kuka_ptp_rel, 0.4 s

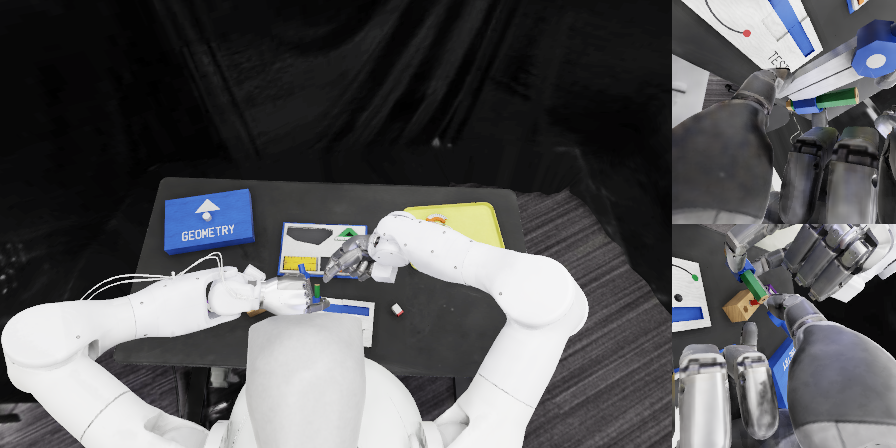R joints 118 -31 -46 95 9 19 -22, 381 -10 214, -60 69 -39, -49 7 87, 24, tips -44 -80 197, -43 -111 197, -22 -77 99, -3 -78 93, 16 -85 82. L joints 112 -53 -44 118 -138 -29 10, 331 29 183, 31 -43 -85, 3 -89 46, 36, tips -50 71 198, -51 117 198, -28 75 100, -8 77 94, 9 86 86. Camera 78 -28 1154, 43 -1 -90, -1 -100 0

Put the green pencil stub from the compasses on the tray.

R: PTP_REL {A1 0.35, A2 1.20, A3 -1.32, A4 1.60, A5 0.61, A6 -1.78, A7 2.08}
R: GRIP(20.9)
R: SET_thumb({thumb_x 0.7, thumb_y -1.4, thumb_z -0.6})
R: SET_index({index_x 0.6, index_y 1.8, index_z -0.6})
L: GRIP(29.9)
